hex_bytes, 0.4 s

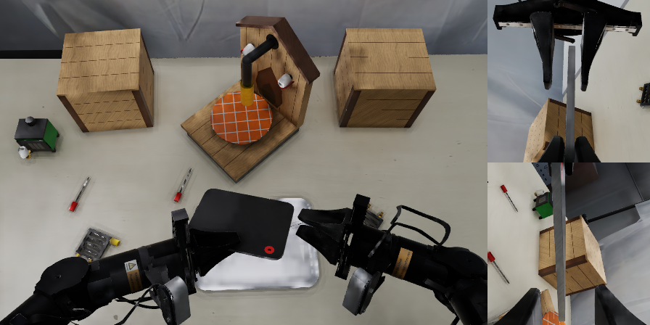R 93 601 192, -90 17 40, 2 -91 42, 29. L -24 589 161, 93 18 33, -2 90 -43, 4. Camera 852, -1 89 45, 100 1 0

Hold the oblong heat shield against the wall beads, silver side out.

8198038D3800800800AF6800800800800800800FFF
